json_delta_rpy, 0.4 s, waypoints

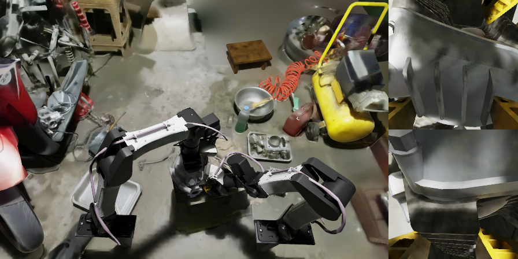R 171 -46 74, 15 78 -61, 99 -16 4, 38. L 224 30 166, 0 4 -100, -96 -28 -1, 65. Camera -194 12 985, 56 0 -83, 3 -100 2

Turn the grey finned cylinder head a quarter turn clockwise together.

{"right": {"position": {"x": -27.5, "y": 13.2, "z": -6.0}, "rotation": {"roll": -1.0, "pitch": 2.7, "yaw": -24.2}, "grip": 0.00}, "left": {"position": {"x": -10.6, "y": -5.4, "z": -7.6}, "rotation": {"roll": -1.0, "pitch": 1.4, "yaw": -20.2}, "grip": 0.26}}
